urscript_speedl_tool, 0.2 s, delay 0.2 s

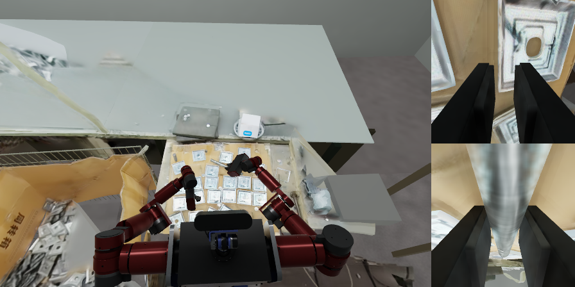R 76 1278 695, -55 78 29, -47 -1 -88, 19. L -143 1247 416, 5 92 -38, 13 -39 -91, 13. Camera 1305, -1 82 57, 100 1 0

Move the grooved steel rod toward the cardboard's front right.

speedl(in_tool([0.000, 0.000, 0.000, 0.00, 0.00, 0.00]), a=5) # right
rq_move(255) # right
speedl(in_tool([-0.005, -0.002, 0.006, 0.00, 0.00, 0.00]), a=5) # left
rq_move(217) # left
